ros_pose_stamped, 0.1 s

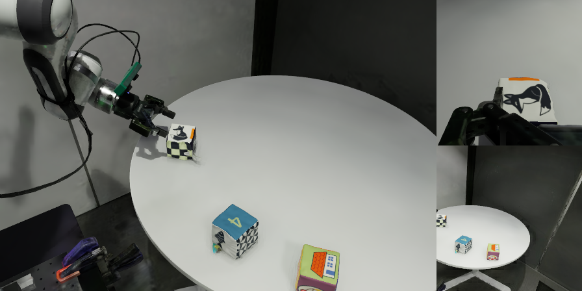R 529 346 114, 68 -60 -42, -66 -75 0, 88. Camera 192 -423 747, 41 64 -65, 84 -54 0
pose: {position: {x: 0.5287, y: 0.3462, z: 0.1139}, orientation: {x: 0.789, y: -0.296, z: 0.503, w: 0.191}}
gripper: {position: 0.0882}

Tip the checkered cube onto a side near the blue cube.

pose: {position: {x: 0.5460, y: 0.3539, z: 0.0910}, orientation: {x: 0.795, y: -0.297, z: 0.495, w: 0.185}}
